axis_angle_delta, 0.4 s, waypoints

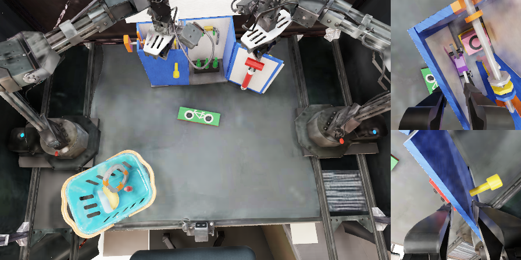R 195 -200 230, -8 -6 -99, 56 -83 1, 19. L 224 90 217, -6 -6 -100, 91 -42 -3, 20. Camera -182 14 814, 25 -1 -97, -5 -100 -1

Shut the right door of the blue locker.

right position: -1.8 1.5 0.0; rotation: -0.05 0.17 -0.98 8.0; gripper: 1.9
left position: 0.6 0.1 1.0; rotation: -0.66 -0.47 0.58 2.0; gripper: 1.9
